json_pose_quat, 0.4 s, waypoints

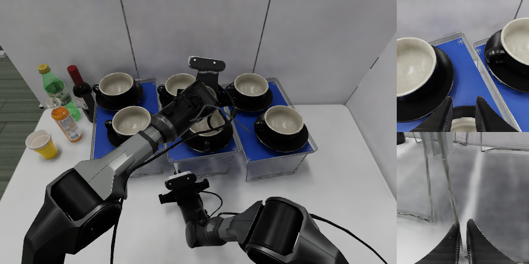R 369 73 41, 88 33 -34, 35 -94 0, 5. L 501 -18 249, 74 -13 -66, -20 -98 -3, 21. Camera 1 8 732, 61 0 -79, 0 -100 0
{"right": {"position": [0.369, 0.073, 0.041], "rotation": [0.102, -0.805, -0.144, -0.567], "gripper": 0.005}, "left": {"position": [0.501, -0.018, 0.249], "rotation": [0.027, 0.905, -0.097, 0.413], "gripper": 0.021}}

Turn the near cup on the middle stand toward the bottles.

{"right": {"rotation": [0.101, -0.805, -0.144, -0.567], "gripper": 0.000}, "left": {"position": [0.440, -0.062, 0.234], "rotation": [-0.025, 0.903, -0.039, 0.427], "gripper": 0.022}}
